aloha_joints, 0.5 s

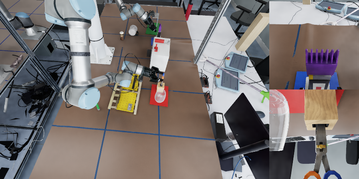R joints 30 -85 95 -32 38 -115, 599 -407 182, 97 -7 -25, 8 100 2, 66. L joints -32 -104 -108 -117 -69 -68, 557 287 157, 71 0 -70, 1 -100 2, 59. Camera 422 -1125 1014, -3 57 -82, 100 8 1
[-0.564, -1.822, -1.882, -2.039, -1.212, -1.184, 0.67, 0.515, -1.485, 1.658, -0.560, 0.668, -2.014, 0.76]

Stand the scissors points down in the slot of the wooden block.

[-0.564, -1.822, -1.882, -2.039, -1.212, -1.184, 0.67, 0.504, -1.468, 1.612, -0.535, 0.657, -2.007, 0.30]
